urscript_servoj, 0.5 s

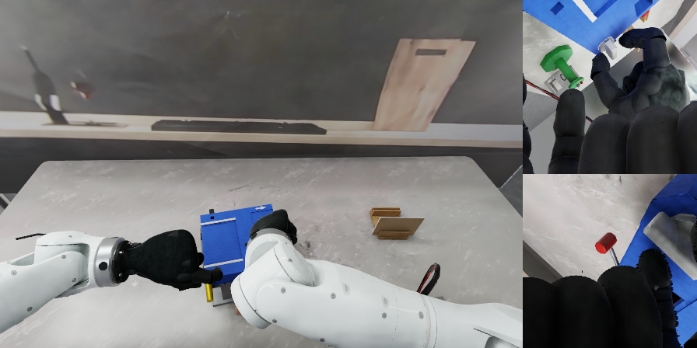R joints -50 -65 16 -111 -95 33 77, 416 -40 148, 1 0 -100, -100 9 -1, 25, tips 2 -131 184, 12 -159 187, 2 -129 114, 45 -151 89, 21 -128 75. L joints 64 -25 -35 -101 90 -22 50, 343 97 180, 4 -49 -87, 25 -84 49, 30, tips -25 141 205, -24 170 193, -16 130 115, -2 131 104, 11 127 98. Camera 86 -10 711, 72 0 -70, 1 -100 1
servoj([-0.8781, -1.1297, 0.2712, -1.9398, -1.6554, 0.5810, 1.3524]) # right
rq_move(190) # right
set_thumb([0.002, -0.131, 0.184]) # right
set_index([0.012, -0.159, 0.187]) # right
set_middle([0.002, -0.129, 0.114]) # right
set_ring([0.045, -0.151, 0.089]) # right
set_little([0.021, -0.128, 0.075]) # right
servoj([1.1202, -0.4441, -0.6030, -1.7667, 1.5725, -0.3844, 0.8807]) # left
rq_move(177) # left
set_thumb([-0.025, 0.141, 0.205]) # left
set_index([-0.024, 0.170, 0.193]) # left
set_middle([-0.016, 0.130, 0.115]) # left
set_ring([-0.002, 0.131, 0.104]) # left
set_little([0.011, 0.127, 0.098]) # left

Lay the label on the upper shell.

servoj([-0.8345, -1.1235, 0.3032, -2.0033, -1.6381, 0.5433, 1.4322]) # right
rq_move(181) # right
set_thumb([0.003, -0.132, 0.184]) # right
rq_move(170) # left
set_little([0.011, 0.127, 0.097]) # left
